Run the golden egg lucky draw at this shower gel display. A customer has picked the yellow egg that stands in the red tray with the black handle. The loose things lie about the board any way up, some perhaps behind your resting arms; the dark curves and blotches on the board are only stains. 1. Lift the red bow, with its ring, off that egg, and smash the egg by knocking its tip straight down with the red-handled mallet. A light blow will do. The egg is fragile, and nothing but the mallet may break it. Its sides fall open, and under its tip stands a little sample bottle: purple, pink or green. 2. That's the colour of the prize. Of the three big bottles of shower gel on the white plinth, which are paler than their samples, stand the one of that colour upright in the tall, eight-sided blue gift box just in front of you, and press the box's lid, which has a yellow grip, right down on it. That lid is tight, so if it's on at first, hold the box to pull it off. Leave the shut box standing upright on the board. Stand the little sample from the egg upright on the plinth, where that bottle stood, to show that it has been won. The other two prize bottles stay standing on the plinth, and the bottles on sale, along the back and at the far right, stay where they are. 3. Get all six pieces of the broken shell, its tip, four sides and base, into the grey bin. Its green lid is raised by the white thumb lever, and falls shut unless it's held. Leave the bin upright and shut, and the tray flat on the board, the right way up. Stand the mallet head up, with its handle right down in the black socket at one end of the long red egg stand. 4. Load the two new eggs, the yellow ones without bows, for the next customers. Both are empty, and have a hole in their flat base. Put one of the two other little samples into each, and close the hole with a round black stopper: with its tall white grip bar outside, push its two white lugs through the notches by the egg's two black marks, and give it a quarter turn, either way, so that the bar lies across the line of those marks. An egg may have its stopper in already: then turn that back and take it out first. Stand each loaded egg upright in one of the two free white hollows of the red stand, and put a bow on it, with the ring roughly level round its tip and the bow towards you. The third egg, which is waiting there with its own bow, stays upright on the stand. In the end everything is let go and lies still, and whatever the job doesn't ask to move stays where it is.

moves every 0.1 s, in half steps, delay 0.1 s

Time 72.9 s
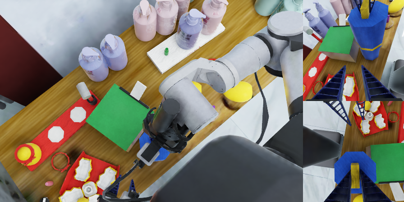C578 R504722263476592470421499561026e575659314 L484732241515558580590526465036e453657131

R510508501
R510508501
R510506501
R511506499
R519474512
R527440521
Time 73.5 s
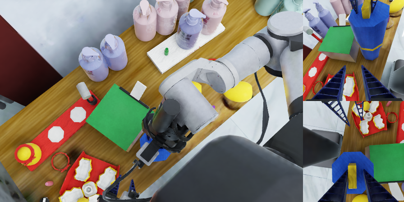C578 R505722264476592470421499561035e575658315 L484732241515558580590526465036e453657131

R508450521
R501484508
hold
hold
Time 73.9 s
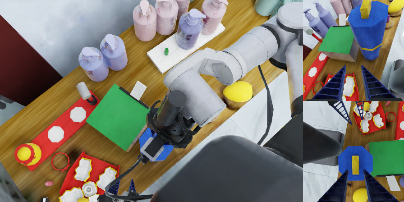C578 R507715266476592470421500561036e577654317 L484732241515558580590526465036e453657131

L504504498498502499500e499500502
L512518492498506496500e500504503
L522538484498510496500e502510504
L531556474497514495500e506516505
L538564469497516492500e509520508
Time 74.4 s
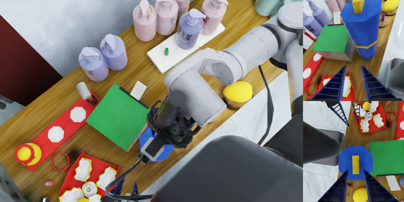C578 R507715266477593470421500561036e577654317 L487737239521558579588523459036e454658132

L533566468499516489500e511522509
L529566470504514490500e511524512
L516564469507508492500e514526512
L507560471510504495500e514528512
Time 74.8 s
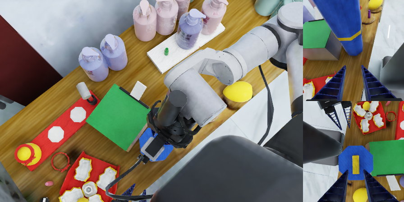C578 R507715266477593470421500561036e577654317 L494749233533555577585518450036e455663134

L487556475513498501500e511526515
L469552478515494508500e511526518
L455550479514490512500e512524516
L443546480512488516500e511524515
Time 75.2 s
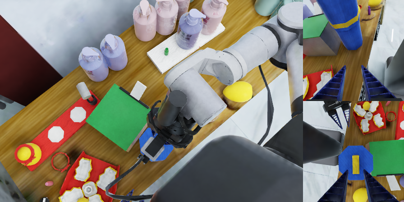C578 R507715266477593470421500561036e577654317 L490760228531547583585525454036e458668136

L438538480511486521500e511520515
L436532479509486524500e508518512
L442526481506488521500e506514511
L455518485504492517500e505512510
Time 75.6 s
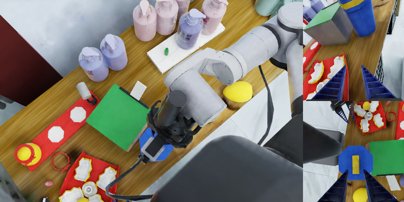C578 R507715266477593470421500561036e577654317 L479766225517544588585539464036e460672139

L474510493502496510500e503508505
L491504498e502504504
hold
hold
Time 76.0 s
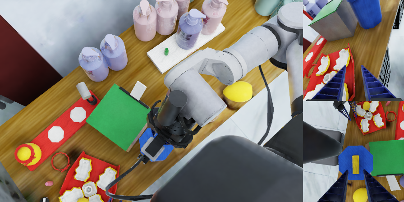C578 R507715266477593470421500561036e577654317 L473768222511544589583546468036e461673140

hold
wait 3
R487486515497516500495 L498510506500500500479
R475474531492532501495 L496520510500500500479
R469470539490538502491 L494526516500500500487
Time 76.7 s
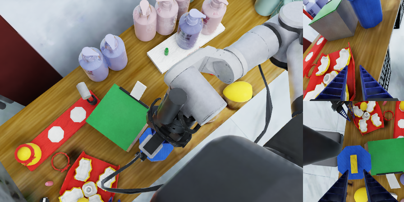C578 R505713268474592470426501567033e577653317 L472770223510543589583546468022e461674141

R469472539490538502494 L491530516
R473480537492536503491 L490530518
R474486539492538503494 L491530516
R481500537492538503492 L495518509500500500485
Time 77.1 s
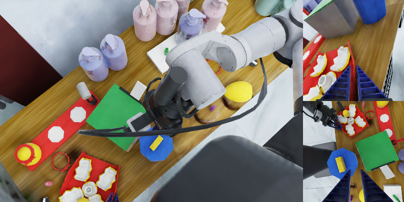C578 R500708276465590473446505584023e581651318 L470775227510543590583546468015e462678147

R482510535493538502495 L499506502500500500485
R489524533493538502493 L501502498500500500495
R491532532495538503495
R498542530495538503494e531534474
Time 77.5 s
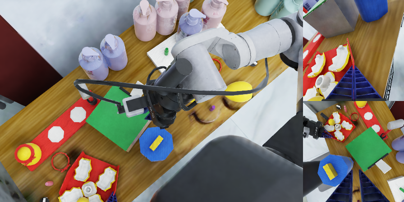C578 R496711283456588480471508595015e585653316 L470777227510543590583546469003e462680149

R500546527495538503500e531538471
R500550524493538502500
R499550526493536502500
R497548524493536502500 L502486501
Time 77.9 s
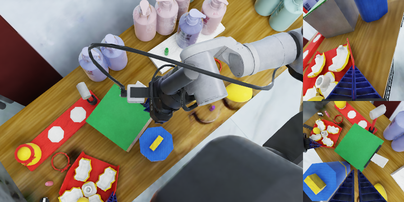C578 R496720290450586490498510599010e591659311 L470777227510543590583547469003e462680148

R497548524493538502500 L500474500
R492546525492538503500 L497464500
R492544525490538502500 L496462505
R486538528492538503491 L497462503
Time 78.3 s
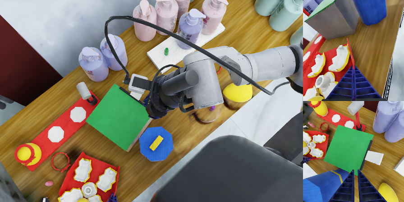C578 R495729296447585501525515596010e593666305 L470773227510544589583546468003e461677145

R482536530492536503491 L496460505
R490522515494520500500 L497474503
R490518515496518502500e490524478 L496488505
R484518518495524503500e488528474 L496496502
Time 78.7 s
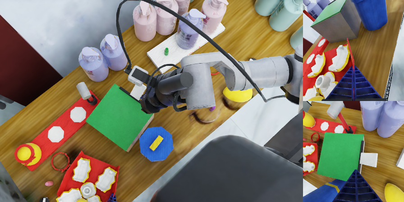C578 R493735301447584508543519588000e592671301 L471767227510544589583546468003e459673141

R488522516493524502500 L496496502
R494512510496514502500 L496496502
R493510508497510500500 L495496503
R491510508496512502500 L495496503
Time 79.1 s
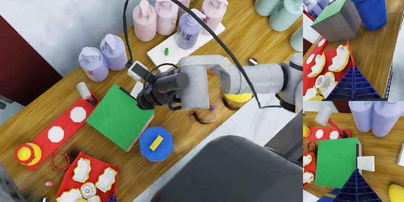C578 R491738304447584512554522581000e590675297 L471767227510544589583546468003e459673141

R491510508496512502500 L495496503
R492510509497510500500 L495496503
R492510506497510500500 L495496503
R493508508497510500500 L496496502
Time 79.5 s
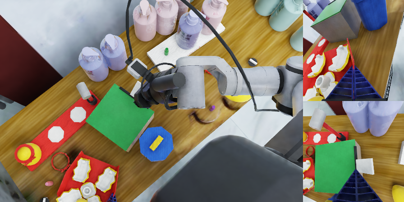C578 R489740305448584515560524576000e589677296 L471767227510544589583546468003e459673141

R492508506497510500500 L496498502
R495506506499506502500
R496502502
hold
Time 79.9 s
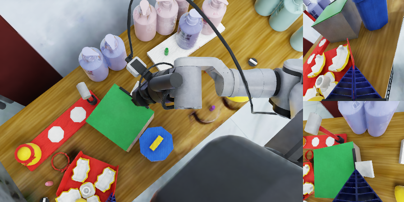C578 R488741307448584516564525573000e588678295 L470767227510544589583546468003e459673141

hold
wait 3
R509506511 L501482508501502498498
R517514523 L500462518501504498498
R522522527 L499452526501504498498
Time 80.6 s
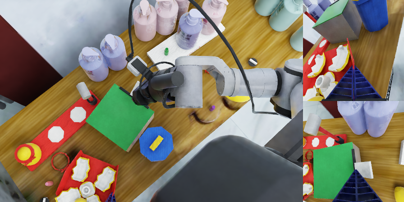C578 R489741308447584516563526573000e588678295 L470765228511543590583546468003e458671140

R517524523 L500452527500506500498
R515528519 L503454521
R517532517 L501452523501504498498
R515536513 L503452524501506498498
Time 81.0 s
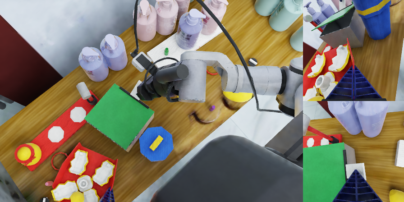C578 R492746312447583516563526573000e591677295 L470756233514543589582546465003e454666138

R513540509 L500454524501506498498
R508542499 L499452528501506498498
R504544493 L500454527
R502528491 L509462535497504500498e508496488
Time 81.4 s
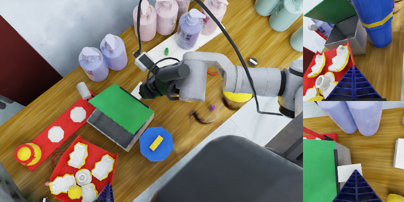C578 R493753314447583517564526573000e591678294 L470747238518543588581544462003e450662137

R502512494 L521474540495506503498
R501504496 L515484529
R501504496 L514490526499500502498
R501502496 L519500524495500503498
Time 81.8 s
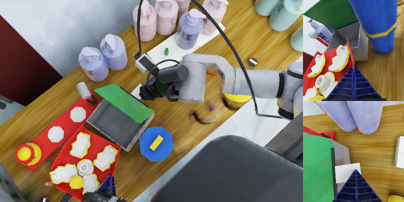C578 R493755314448584517564526572000e590678293 L472742244520545587579545459003e452662136

R500502494 L520494528496502502498
R500502494 L513494522
R500502494 L511496518497502503498
R500502494 L510496516493502505498
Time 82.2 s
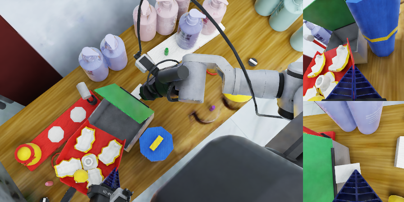C578 R493755314448584517564526572000e590678293 L475743248520549585578544456003e457666136

R500502494 L508496512492500503498
R500502494 L505492512493500505498
L506494511492502506498e510510504
L506494511492502506498e505510507
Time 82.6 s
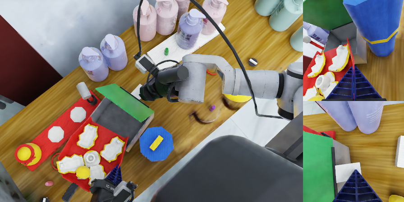C578 R493755314448584517564526573000e590679293 L477743250519555581577544453003e461669136

L508494512493502505498
L505494507
L500496503
hold
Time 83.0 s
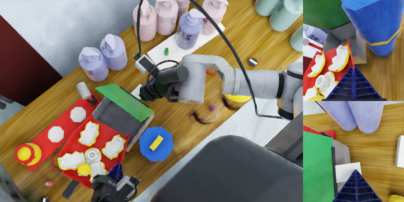C578 R493755314448584516564526573000e590679293 L478742252518558579575544451003e462671137

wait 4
L503496505488502508498
L505492512475502513498
L508480521474502514498
L506480521474502517498
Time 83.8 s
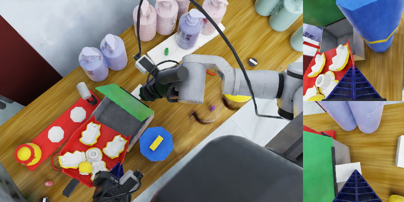C578 R493755313448584516564526573000e590679293 L478742252515569571572542444003e465675140

L507482519474502517498
L513482519474502514498
L511484518474502514498
L511486518473502516498
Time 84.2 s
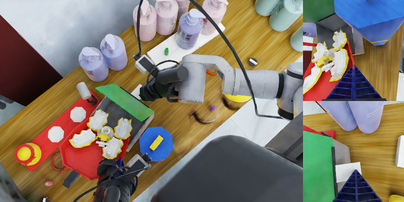C578 R493755313448584516564526573000e590679293 L479740255505584554567537436003e467684153

L509490514486502509498
L506496508
L503504497
L503502497
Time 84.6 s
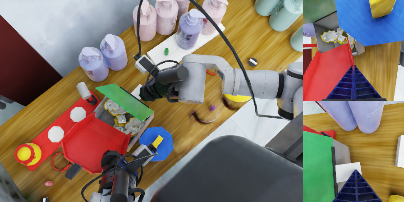C578 R493755313448584516564526573000e590679293 L480738257501588548564536432003e467688163

L503502497
L503502497
L503502497
L503502497
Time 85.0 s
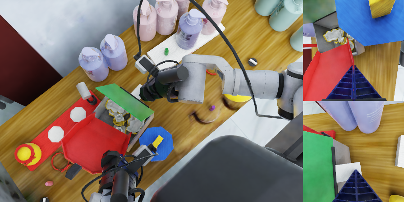C578 R493755313448584516564526573000e590679293 L480738257501588548564536432003e467688163

hold
hold
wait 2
L486494480511500494498
L472486459522500487498
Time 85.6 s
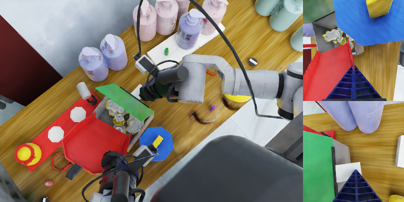C578 R493755313448584516564526573000e590679293 L480738256502587549564536433003e466686160

L461492444523496486498
L464496450526496486498
L468516451525494487498
L468532451525492487498
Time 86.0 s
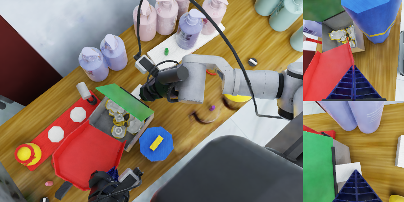C578 R493755313448584516564526573000e590679293 L474736247511576564569541441003e463673139

L476546452522492487498
L476554455519492490498
L490560462517492493498
L493564465512494495498
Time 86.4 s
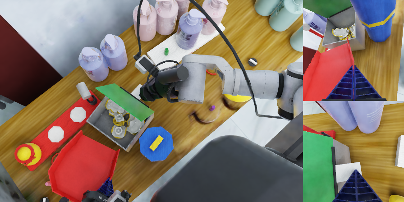C578 R493755313448584516564526573000e590679293 L470744239513563577576544452003e462664130

R500488503 L501564469514494493498e487510515
R502478504 L497564470514496496498
R502470507 L501566472512496495498
R500468506 L500564473512496495498
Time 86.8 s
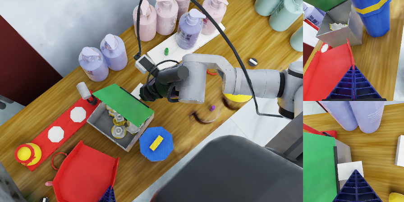C578 R493753313448584516564526573000e591678293 L470757233512554584580545460003e461666133

R497470503 L500564473513494498498e518544531
R494470500 L500564473513494498498e526550537
R493472499 L500558479508496497498
R493474496 L495550485506498500498
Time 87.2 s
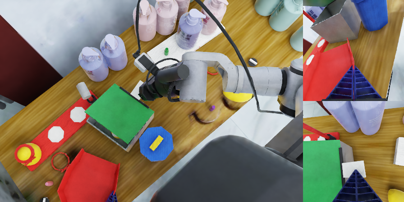C578 R493748312448584516564526572000e591677294 L471769228510545589583546467003e463674139

R491476495 L497540495
R490478494 L498538499
R491486498 L499520502500502500514
R496494502 L497506503500502500513
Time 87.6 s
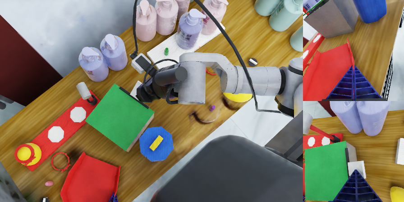C578 R491744310448584516564526572000e590677295 L471776227510543590583546469004e466680146

R499498504 L497500500500500500509
R499498504
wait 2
R513470506501498498522 L508474488
R528444511503492497522 L518448476
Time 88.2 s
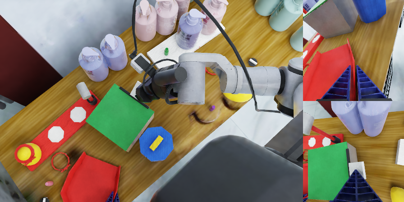C578 R491742310448584516564526573003e591676296 L471776226510543590583546468014e465679145

R539456513504480493540 L526432480500500500519
R548484512503470487538 L525428490501500498519
R533498511504482490525 L514452499503498500512
R536512510502482489520e511486509 L504482501
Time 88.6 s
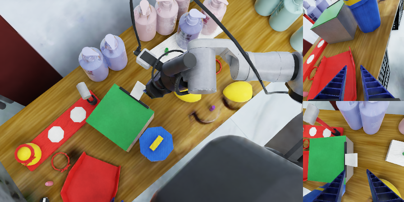C578 R499736312451587510554521582052e595669301 L475764223510544589583546468032e464671135

R551528505500472482513e512482511
R566536513500470479520
R563536510502470480514
R562538509503470479518
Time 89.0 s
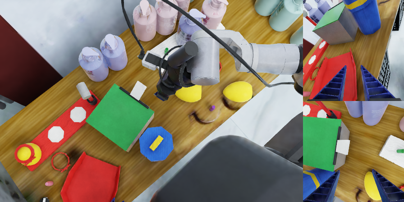C578 R509741313461592502538514591077e597665304 L475763223510543590583547468033e465670133

R563538507501470477512
R564538506501474477512
R564538506503478476507
R558538503503482476505
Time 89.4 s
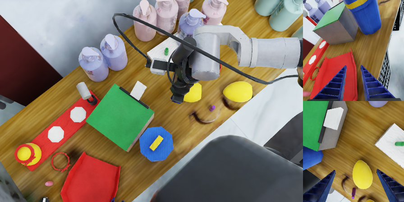C578 R521749314476597497520508598095e596662306 L475763223510543590583547469033e465670133

R547532504504486477500
R537526500505490483500
R520514499502494491500
R518514500501496493500
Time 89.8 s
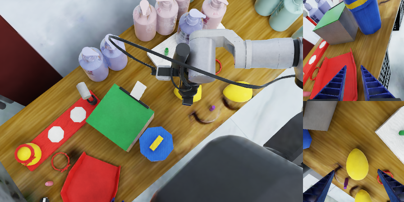C578 R530754314489599498512503599097e594663307 L475763223510543590583547469033e465670133

R518514500502494491500
R521514500501494490500
R516512500501496493500
R513510501501498493500
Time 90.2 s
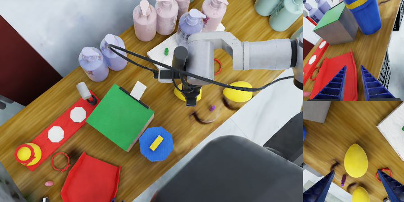C578 R533757315495600499508501600097e593663307 L475763223510543590583547469033e465670133

R513508498501498493500
R511508499
R511508499501498496500
R511508499501496496500
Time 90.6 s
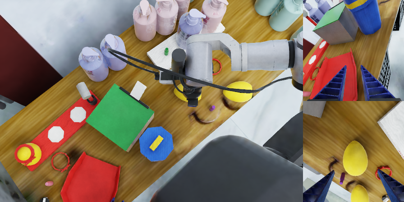C578 R535758315498600500507500600097e592664307 L475763223510543590583547469033e465670133

R507506498
R503504500
hold
hold
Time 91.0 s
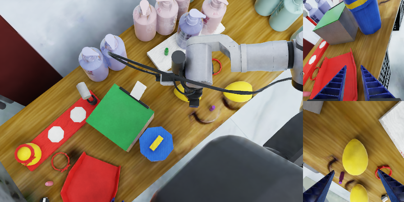C578 R536759315500600500505500600097e592664307 L475763223510543590583547469033e466669133

hold
R503522500 L473500503490488496500
R501542498500502500500 L448500505481474494500
R503550497 L435494507478468494500
R503548497 L437494506478468494500
R503546500 L435490510480468493500
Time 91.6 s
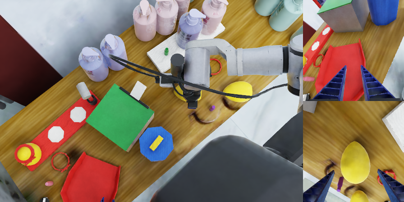C578 R536766315500600500506500600097e590667305 L465764223496556583589539478033e471668129

R504546498 L435490510480468493500
R506528500500500497463 L437488511480468493500
R504510498498500499463 L435488510478468492500
R500500500500500500476 L436484513480466490500e551542542
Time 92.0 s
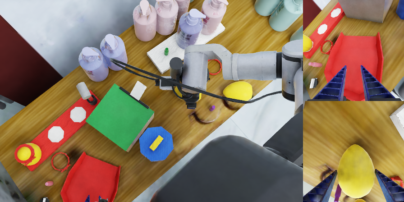C578 R537773314500600500506500600081e588670303 L454763225483569570595531492033e489673130

R500500500500502500486 L436482516481468488500e519542548
R500500500500500500486 L441482522481472488500
R500500500500500500486 L442482524481470488500
L442484521481472486500
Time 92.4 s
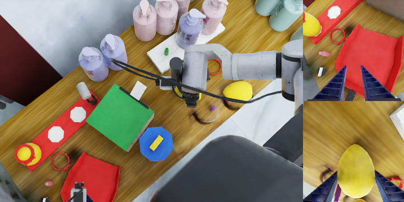C578 R537773314501600500506500600076e588670303 L442761227476581553597522510033e495682141

L442486521482472484500e432534563
R500470500 L458490514488484492500e442514529
R500446500 L485496508
R497440503
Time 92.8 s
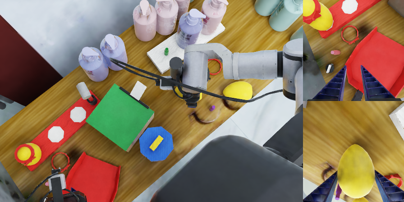C578 R537770314501600500506500600076e588669304 L433759230476588541596515523033e487688151

R496466502
R496472502 Le485494490
R499470502 Le484494488
R497468503
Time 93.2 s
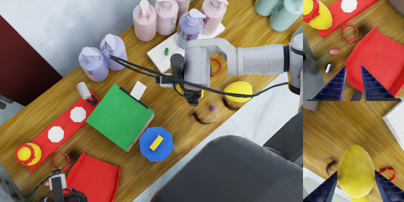C578 R537763314501600500506500600076e591666306 L434759230476589540596515523033e486688150

R499474502
R499478502
R499482504
R497484503e505500497
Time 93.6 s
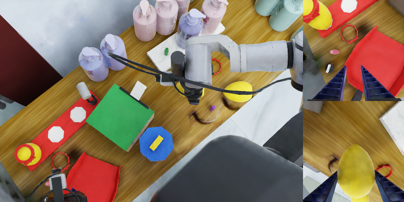C578 R537758314501600500506500600076e592664307 L434759230476588540596516522033e485687150

R499486502e505502497
R498488499
R500486500 Le491496492
R502488501 Le491496492
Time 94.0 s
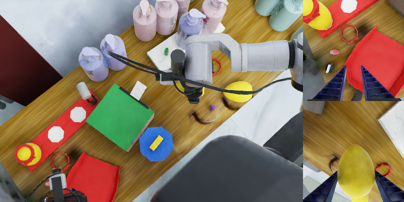C578 R536756314501600500506500600076e592664307 L434759230476588540596515522033e485687150

R499494502
hold
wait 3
R482482484495514496490 L480504501495492493500
R464466468491528492490 L459506504488482487500
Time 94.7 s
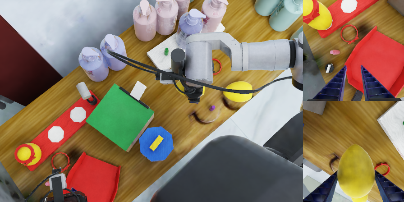C578 R536754314502600500508500600076e592664307 L433759230477589539596514523033e483687150

R460470476493520496490 L458502506489486491500
R464472477494520495490 L464504508489486488500
R462466467492528491490 L459510501486482482500
R463472473494520495490 L461502508491486489500
